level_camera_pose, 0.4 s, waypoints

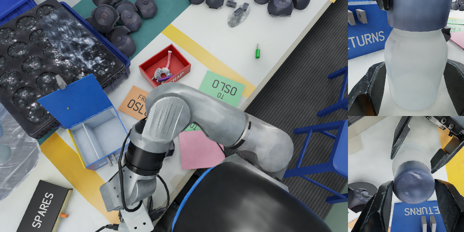R -98 590 -11, 1 100 -1, -91 0 -42, 42. L -99 654 -13, 10 3 99, 99 0 -11, 55. Camera 690, 0 95 31, 100 0 0
R476647247501600499409500458042 L475663247510503599599500489055

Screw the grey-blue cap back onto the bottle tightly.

R475648248501600500408501460056 L475663247510503599600500490044
